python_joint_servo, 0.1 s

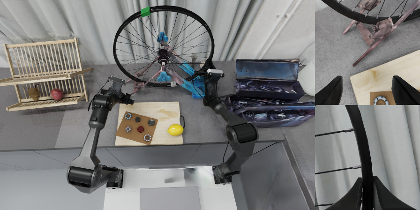R joints 11 100 -63 19 -51 -4, 518 -241 256, 96 -6 27, -1 -98 -18, 11. L joints -11 75 -78 -2 55 14, 354 221 215, 67 -14 -73, -35 -92 -15, 57. Camera -125 47 904, 51 0 -86, -3 -100 -2
right.servo_j([0.189, 1.750, -1.102, 0.326, -0.889, -0.070])
right.gripper.move(0.011)
left.servo_j([-0.196, 1.304, -1.357, -0.030, 0.957, 0.236])
left.gripper.move(0.057)

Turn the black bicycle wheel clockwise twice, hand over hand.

right.servo_j([0.204, 1.774, -1.080, 0.344, -0.917, 0.014])
right.gripper.move(0.000)
left.servo_j([-0.190, 1.360, -1.204, -0.035, 1.031, 0.108])
